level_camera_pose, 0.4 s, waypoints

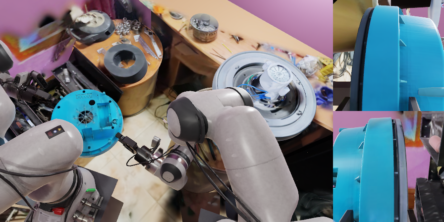R -148 883 317, -83 -8 56, -5 100 7, 59. L -414 848 447, 94 15 -30, 12 -99 -10, 63. Camera 1110, 7 89 46, 100 -8 0
R463721329417492556495600507059 L396712362594515470512401490063

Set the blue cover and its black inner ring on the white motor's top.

R471699334417499556500600502022 L404695366595507471506400495023
